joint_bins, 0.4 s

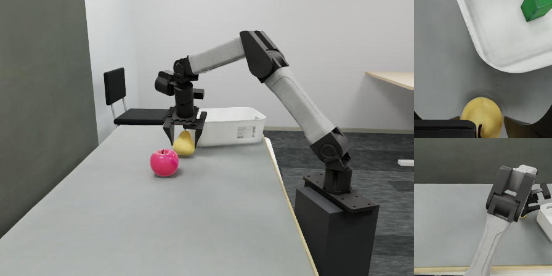R joints -51 134 114 -58 20 64, 395 289 44, 38 -14 -91, -45 -89 -5, 74. Camera -662 550 393, 91 -29 -29, -31 -95 0

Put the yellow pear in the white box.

128 128 128 128 128 128 255
